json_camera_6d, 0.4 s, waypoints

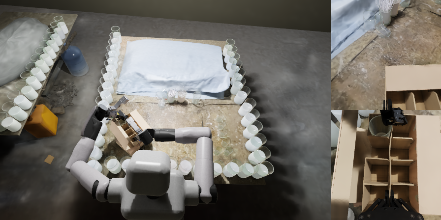R -197 183 1256, -32 13 94, 78 -53 34, 1. L -286 47 1337, 43 13 89, 62 68 -40, 1. Camera 1320, 2 -52 -85
{"right": {"position": [-0.197, 0.183, 1.256], "rotation": [-0.538, -0.840, -0.065, 0.779, -0.525, 0.344], "gripper": 0.001}, "left": {"position": [-0.286, 0.047, 1.337], "rotation": [0.659, -0.724, -0.205, 0.620, 0.677, -0.397], "gripper": 0.001}}

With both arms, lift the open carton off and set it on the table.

{"right": {"position": [-0.045, 0.137, 1.289], "rotation": [-0.575, -0.815, -0.079, 0.746, -0.561, 0.358], "gripper": 0.000}, "left": {"position": [-0.142, 0.005, 1.368], "rotation": [0.632, -0.750, -0.193, 0.660, 0.652, -0.374], "gripper": 0.000}}
